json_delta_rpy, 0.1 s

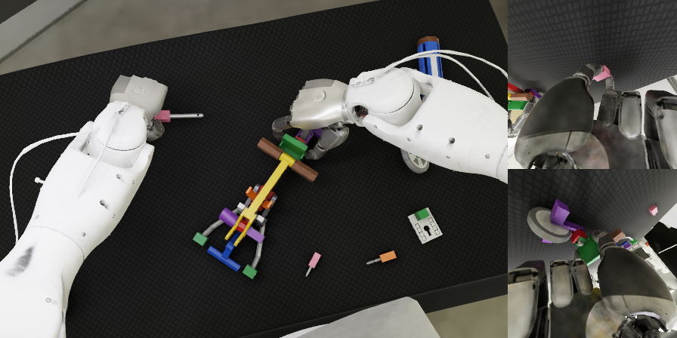R 493 -88 58, -16 21 -96, -77 -64 -1, 45, tips -47 -71 198, -46 -128 200, -20 -77 100, 0 -78 94, 18 -84 82. L 618 161 45, 11 2 -99, 99 -13 11, 15, tips -41 84 191, -41 109 192, -22 77 101, -3 78 96, 16 84 85. Camera 239 62 940, 25 -6 -97, -24 -97 0

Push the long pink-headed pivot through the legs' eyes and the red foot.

{"right": {"grip": 0.00}, "left": {"position": {"x": -23.3, "y": -23.5, "z": -2.8}, "rotation": {"roll": -0.7, "pitch": -0.5, "yaw": -9.5}, "grip": 0.00}}
